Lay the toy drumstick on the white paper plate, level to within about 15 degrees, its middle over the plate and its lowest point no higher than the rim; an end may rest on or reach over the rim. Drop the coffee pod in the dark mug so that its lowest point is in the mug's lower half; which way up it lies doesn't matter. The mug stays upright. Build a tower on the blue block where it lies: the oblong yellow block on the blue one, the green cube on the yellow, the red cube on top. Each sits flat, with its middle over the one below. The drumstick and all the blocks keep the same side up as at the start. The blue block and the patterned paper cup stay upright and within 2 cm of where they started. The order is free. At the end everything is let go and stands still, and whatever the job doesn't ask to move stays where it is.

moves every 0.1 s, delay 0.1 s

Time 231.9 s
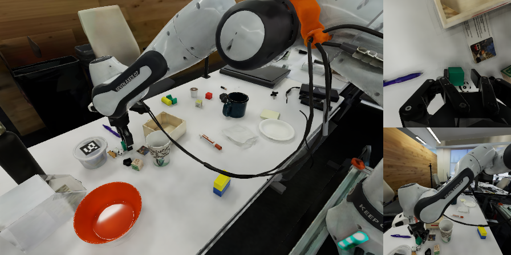C539 R432640396502600499557498418046e530526350

R493506504501500502460
R495504504501500501467
R499494502501500501470
R503485499500500500470
R505464498500503500470
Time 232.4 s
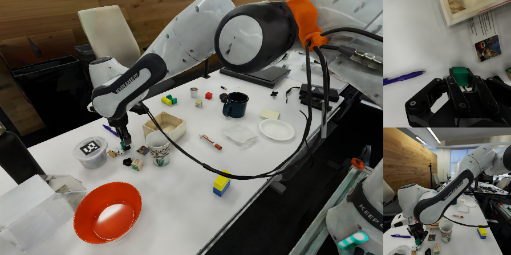C539 R431641397500600500558500418029e530525350

R508443497500507500490
R517422491500513499490
R530408485499519498490
R552411474498524496490
R570418466497527496490
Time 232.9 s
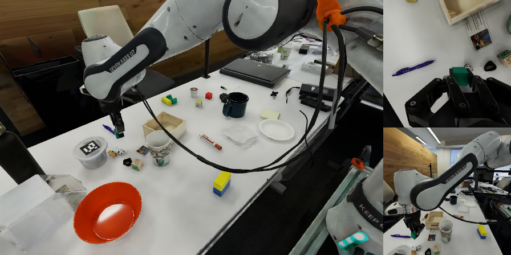C539 R429618397496600502546504411029e534511348

R589439457497530495490
R601457452498531495490
R608477448499532496490
R612492444499533497490
R615502441499534497490
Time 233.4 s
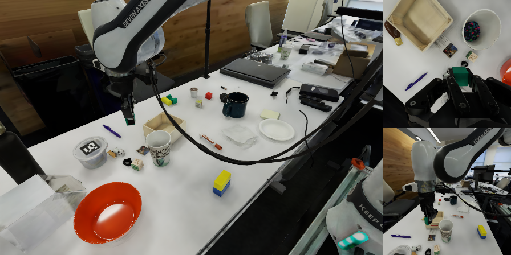C539 R452602385498600500512500401029e549483339

R613505441499534498490
R610503443500534499490
R607500445501533499490
R605500447502532499490
R602501448502531499490
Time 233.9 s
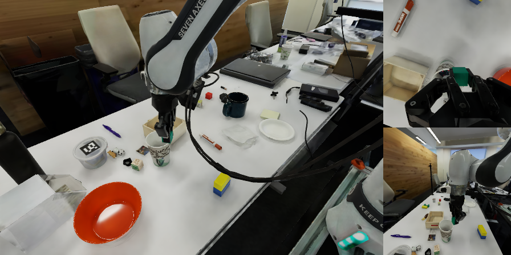C539 R482607369500600498476498403029e563468327

R598506450502528500490
R593510452502526500490
R581517459502522500490
R569522466502519500490
R547525477502513500490
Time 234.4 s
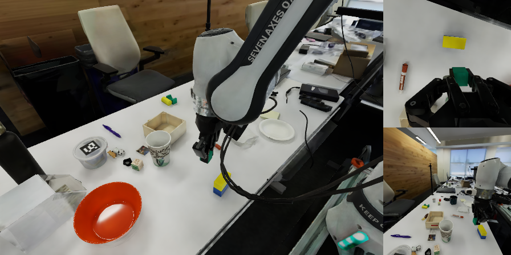C539 R512614353500600499447499415029e576461316

R530528485501509500490
R520523491501505500490
R515521494
R512514495
R510508496
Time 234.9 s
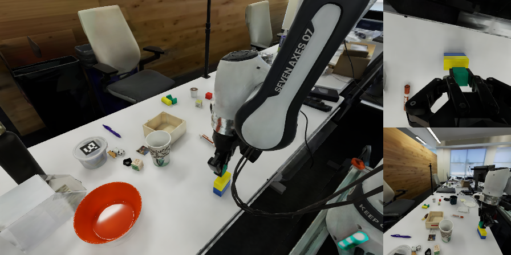C539 R521623348499600500440499420029e574462318

R508503496
R507500497
R507499497
R507499497
R505499497
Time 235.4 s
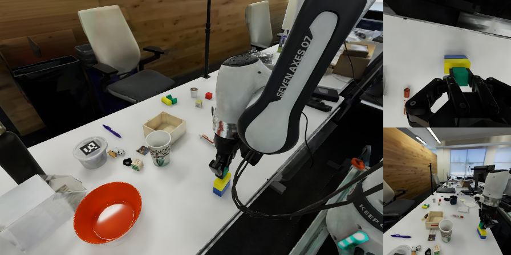C539 R522624348500600500439500421029e573462320

R503498498
R501497498
R500497499
R500497500
R500498500
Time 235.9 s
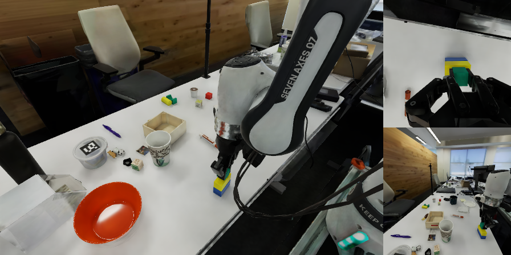C539 R523624347500600500439500421029e573462320

hold
hold
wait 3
R501504500
R502507499
R502507499
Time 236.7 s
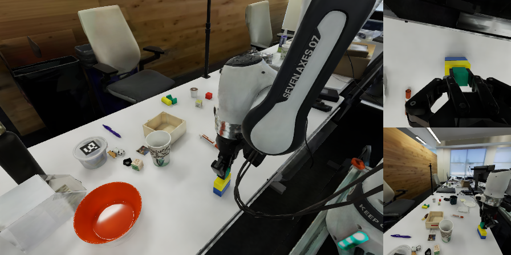C539 R523623347500600500439500421029e574462319

R501508500
R500507501
R499507502
R499507502
R499506502
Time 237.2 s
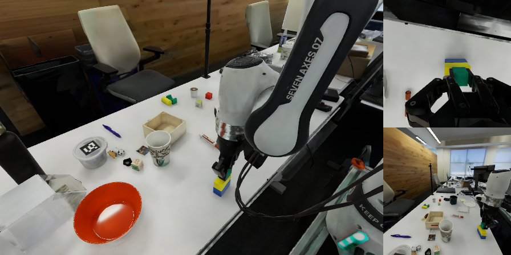C539 R524624346500600500439500421029e573462320

R498506501
R498504500
R497503500
R496502500
R496501500500500500535
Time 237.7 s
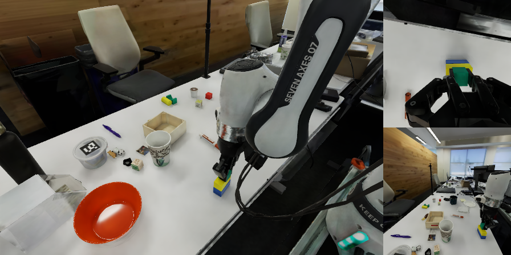C539 R524626347500600500439500421029e572463321

R498500500500501500534
R499499500500501500534
R500499500500500500526
R502490499500500500517
R504481497500500500509
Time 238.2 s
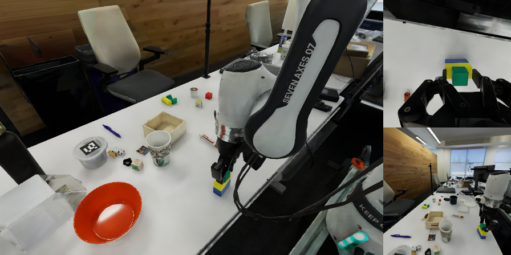C539 R523626347500600500439500421063e572463321

R500468503
R498457509
R484456529501496499500
R470459546502495500500
R458469560501494500500
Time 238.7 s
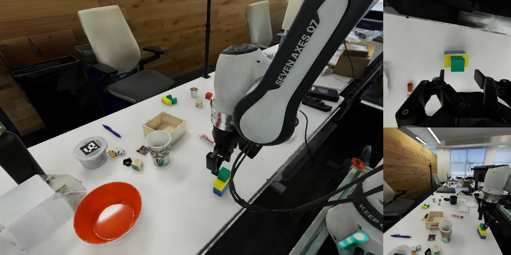C539 R517615353498600502439500421064e576461317

R452478568501492499500
R449487573500491498500
R446495574500491498500
R444500575499491498500
R443502574499490499500
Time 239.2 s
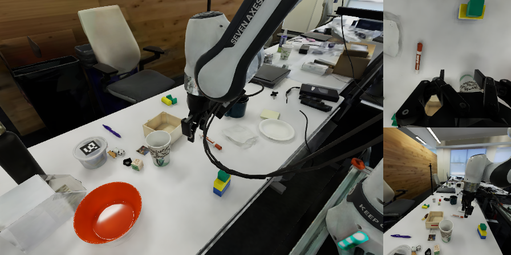C539 R498606379495600506445503417064e572464325

R442501574499489499500
R441500575500489499500
R440499575500489499500
R440499575500489500500
R439502575500490500500
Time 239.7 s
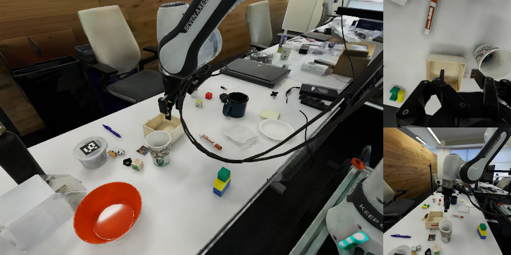C539 R477604406493599509454505412064e560476340

R439505576500490500500
R439515576499490500500
R438525576499490500500
R443543569499491500500
R448558563499491501500
